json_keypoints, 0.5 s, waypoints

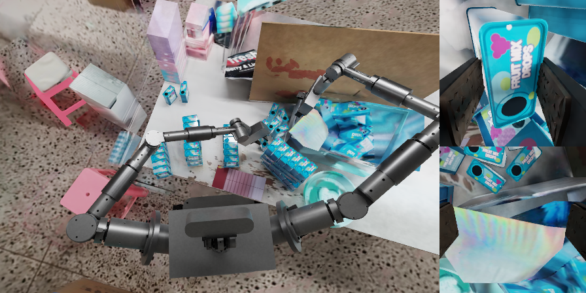R 479 -427 287, 3 5 -100, 80 -60 0, 78. L 395 -258 97, -3 -53 -85, 24 -83 51, 37. Camera -4 -3 1340, 29 -2 -96, -8 -100 0
{"right": {"points": [475.3, -433.1, 406.6, 440.0, -398.0, 286.9, 518.7, -456.4, 286.8]}, "left": {"points": [398.6, -194.6, 198.2, 401.9, -281.9, 111.2, 388.4, -235.0, 82.2]}}

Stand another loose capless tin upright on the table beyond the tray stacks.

{"right": {"points": [477.5, -433.3, 408.7, 443.0, -398.4, 288.7, 521.7, -456.8, 289.1]}, "left": {"points": [353.1, -84.4, 329.7, 355.0, -166.0, 238.9, 344.3, -129.1, 216.5]}}
